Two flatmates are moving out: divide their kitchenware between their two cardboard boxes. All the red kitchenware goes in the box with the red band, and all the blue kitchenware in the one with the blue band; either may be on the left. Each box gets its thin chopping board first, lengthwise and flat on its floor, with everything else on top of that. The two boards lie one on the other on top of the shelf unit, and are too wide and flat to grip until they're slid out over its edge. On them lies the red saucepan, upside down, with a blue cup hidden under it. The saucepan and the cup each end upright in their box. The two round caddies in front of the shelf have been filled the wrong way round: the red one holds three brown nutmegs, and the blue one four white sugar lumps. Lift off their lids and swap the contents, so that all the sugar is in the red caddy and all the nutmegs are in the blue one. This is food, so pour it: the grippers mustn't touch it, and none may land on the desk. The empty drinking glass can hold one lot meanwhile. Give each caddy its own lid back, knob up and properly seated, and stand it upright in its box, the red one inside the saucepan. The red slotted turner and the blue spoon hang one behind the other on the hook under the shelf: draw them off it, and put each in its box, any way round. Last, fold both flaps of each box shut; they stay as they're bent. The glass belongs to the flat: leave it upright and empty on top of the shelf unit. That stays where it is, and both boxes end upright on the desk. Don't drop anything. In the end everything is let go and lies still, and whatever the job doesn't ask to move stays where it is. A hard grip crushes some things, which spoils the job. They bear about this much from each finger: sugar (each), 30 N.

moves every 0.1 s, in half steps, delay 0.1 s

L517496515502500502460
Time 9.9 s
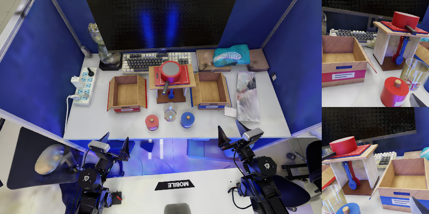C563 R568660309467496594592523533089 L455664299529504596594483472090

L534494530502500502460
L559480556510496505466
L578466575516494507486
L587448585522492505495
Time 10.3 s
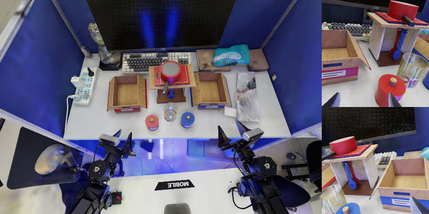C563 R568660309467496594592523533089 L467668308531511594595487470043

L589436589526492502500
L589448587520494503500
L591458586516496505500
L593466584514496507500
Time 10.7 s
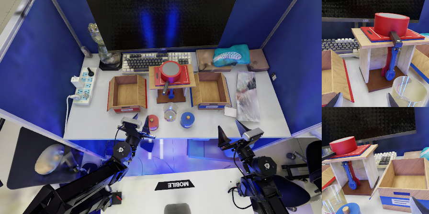C563 R568660309467496594592523533089 L485661325529503596596494471043

L593472582512496509500
L570476564510496507500
L549482547508496504500
L523490523
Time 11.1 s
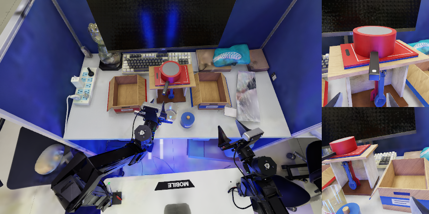C563 R568660309467496594592523533089 L500658338527499596596500473043

L508492508
L500492502
L500492502
L500494500
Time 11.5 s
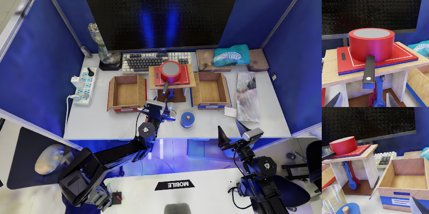C563 R568660309467496594592523533089 L501657339527498596596501473043

L500494500
L500494500
L500496500
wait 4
L509508523514502497500
L517516545527502492500
L522514563526502494500
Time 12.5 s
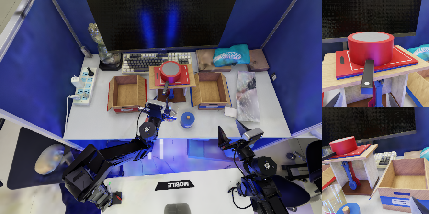C563 R568660309467496594592523533089 L503660343527491596596501473043

L524498568522502493500
L517492547514502495500
L511500525506504498500
L505500510
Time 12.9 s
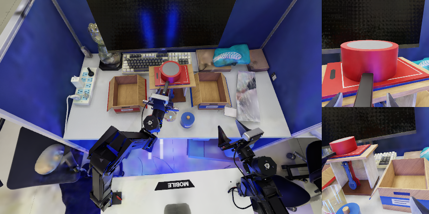C563 R568660309467496594592523533089 L506660353526481595597500474043

L504502504
L502504502498502502463
L502504502498502502463
L502504502498502502477
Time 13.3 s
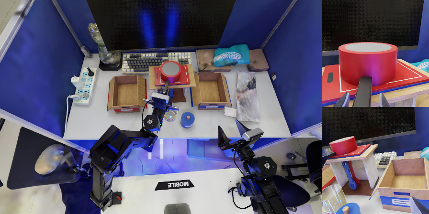C563 R568660309467496594592523533089 L506660353527480594596500473016

L502504500498502502491
L502504500498502502491
L502502500498500500491
L502498500
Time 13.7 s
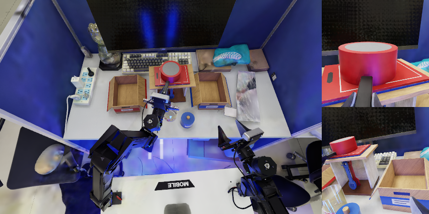C563 R568660309467496594592523533089 L506660354527481594596500473016

L500492500
L498456500
L498420500
L498412500
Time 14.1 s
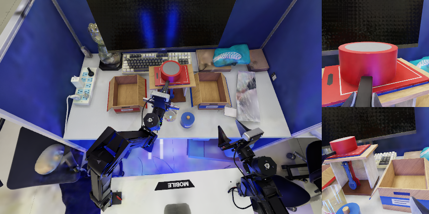C563 R568660309467496594592523533089 L506655354527484595596502472016

L498424500
L500464500
L500482498
L498486498
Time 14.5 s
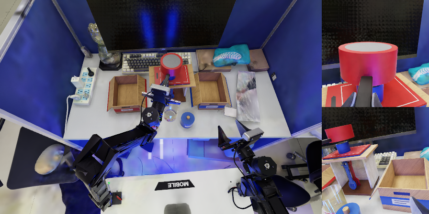C563 R568660309467496594592523533089 L506647354528484595596501472016

L496484498506500496490
L496484498506498496490
L498482498506500496490
L496486500
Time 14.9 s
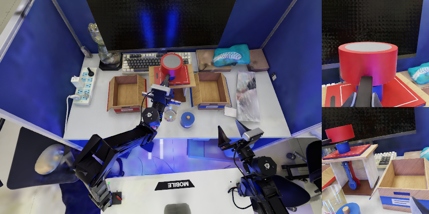C563 R568660309467496594592523533089 L507646354528483595596501472016

L498490500
L500492500
L500494500
L500496500
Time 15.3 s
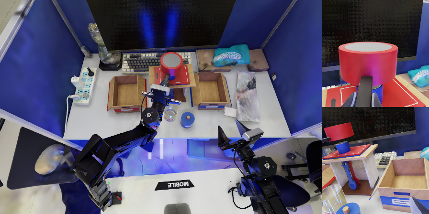C563 R568660309467496594592523533089 L506646354527482594596501472016

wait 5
L495496486493502488490
L492490473487504477490
L481488453475506456490
L474494438463508442490
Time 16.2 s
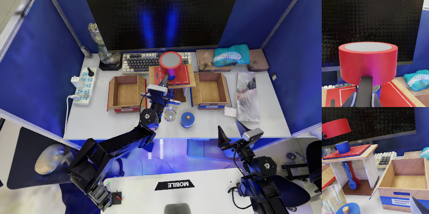C563 R568660309467497594592523533089 L505641349527483595595487470016

R483496515494502498485 L462506440456508431490
R466492532490504493485 L453516449454508429490
R440472559487510489491 L444532461452506431490
R423456580483516487500 L440538468452506433490
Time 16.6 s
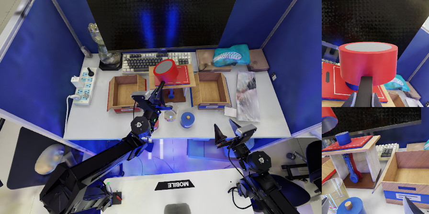C563 R561661313466509594593521531075 L496639338527494596577442475016

R412452591481518487500 L440542470450506431490
R414460591479518487500 L440544470450506431490
R413470589475518484500 L440544468450506431490
R411476587471516484500 L442546468450506433490
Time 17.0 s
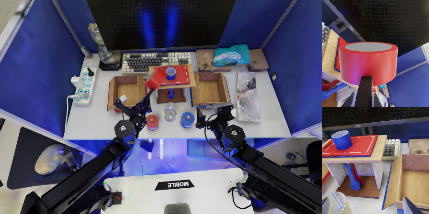C563 R542653331476526594597514521074 L483642332530507595544410493016

R411480585469516482500 L442544466450506431490
R413482581467516482500 L442544466450506431490
R415484579467516480500 L444542467450506431490
R417484579467516480500 L444542467450508431490
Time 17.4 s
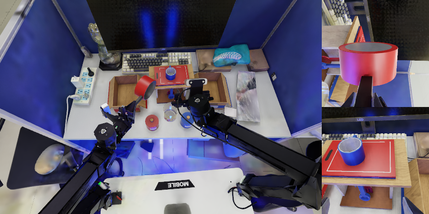C563 R523648348487545588599507511074 L470646327538518591502402518016

R438490560473512482500 L446542465450508431490
R460498540479510485500 L446540463450508431490
R487498517488508491500 L448538463450508429490
R502500504494506496500 L448538463450508429490
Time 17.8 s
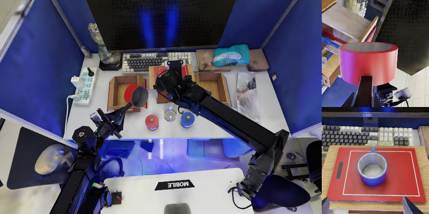C563 R511647357495558581600500506074 L457651321549523584464417543016

R510496499 L450542461450508429490
R508494500 L452546461448508427490
R508494500 L458570459448504427490
R506494500 L462588460448502427490
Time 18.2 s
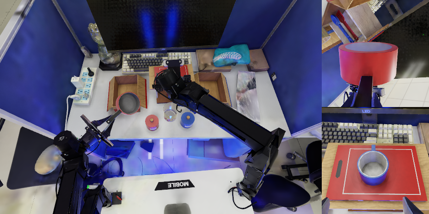C563 R512647357496559581600499505074 L446658315559521578436454561016

R506494500 L474610464452500437490
R504494500 L484622471459498445490
R502496500 L495632478472498464490
L501628486483500479490
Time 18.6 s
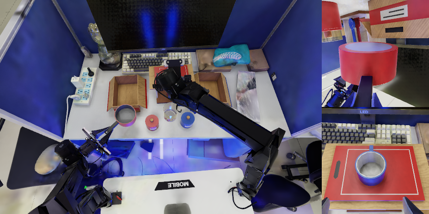C563 R512647357497559581600499504074 L441682310564521574425495566016

L502596492497502490490
L504570494
L506536494
L509522490
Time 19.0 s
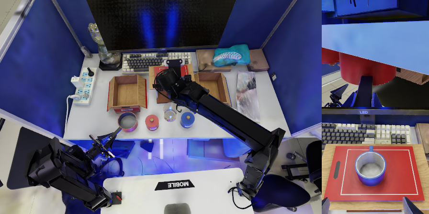C563 R512647357497559581600499504074 L440697311563520575424496565016

L511514489496504494490
L513514489492502494490
L511512489492502494490
L509512488492502494490
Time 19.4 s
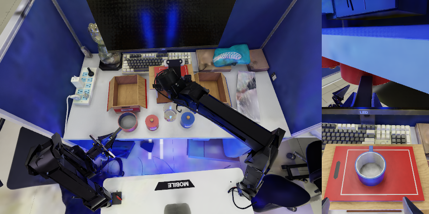C563 R512646357497559581600499504074 L440698311564519575425494566016

L509512488490502491490
L511512489490502491490
L511512487490500491490
L511512489490500491490
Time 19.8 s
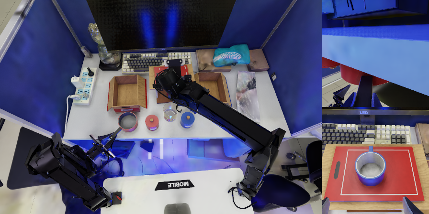C563 R512646357497559581600499504074 L440698311564519574425495566016

L507508490492500494490
L502506494494500496490
L502506496
L502506498
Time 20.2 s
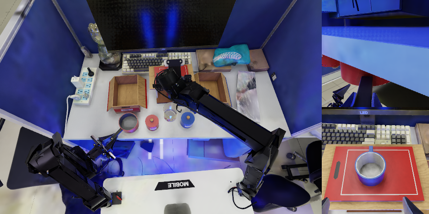C563 R512646357497559581600499504074 L441699310565519574425498567016

L500504498
L500504498
L500504498
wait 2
R501512516 L500504500498498500526
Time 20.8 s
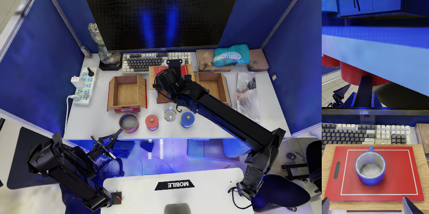C563 R512646357497559581600499504074 L441699310565519573425498567016

R500526532 L498502500498498500526
R497546556 L498476502500500502519
R490564570 L498448504
R488556565500496500500 L502416504509504513500
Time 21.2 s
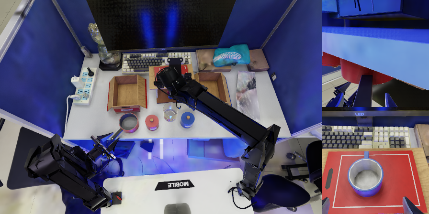C563 R513653365499558581600499502074 L441695309565520574425499566040

R487542553 L506396504513506523500
R486524535 L508396506520508539500
R487516521 L510412505523510549500
R491512512 L506436506527508556500
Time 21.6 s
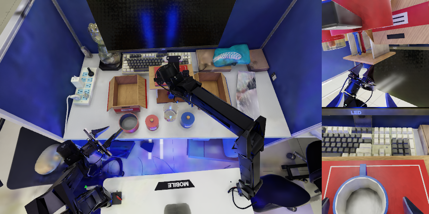C563 R513658373499558582600498502074 L442677311563524574430478568040

R492510508 L502450508530508560500
R492508504500496502461 L497466510532506562500
R492508504500496502461 L495470510534504566500
R492510502500496500474 L493472512536504566500
